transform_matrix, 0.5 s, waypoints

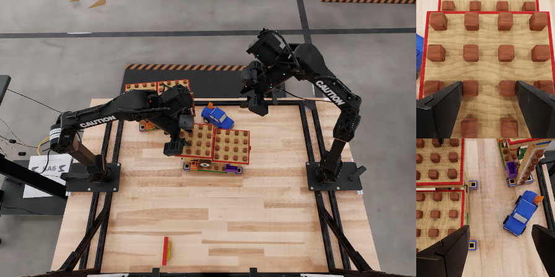R 167 -101 357, 3 55 -84, 100 -8 -2, 53. L 62 83 279, -4 -50 -86, -100 9 0, 45. Camera -296 6 1050, 42 1 -91, 0 -100 -1
right matrix: 0.079 0.996 0.030 0.167 0.833 -0.082 0.546 -0.101 0.547 -0.018 -0.837 0.357; gripper: 0.053
left matrix: -0.075 -0.996 -0.041 0.062 -0.860 0.086 -0.504 0.083 0.505 -0.002 -0.863 0.279; gripper: 0.045

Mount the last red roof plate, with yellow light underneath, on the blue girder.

right gripper: 0.052
left matrix: -0.084 -0.995 -0.047 0.062 -0.854 0.096 -0.511 0.083 0.514 -0.003 -0.858 0.270; gripper: 0.031
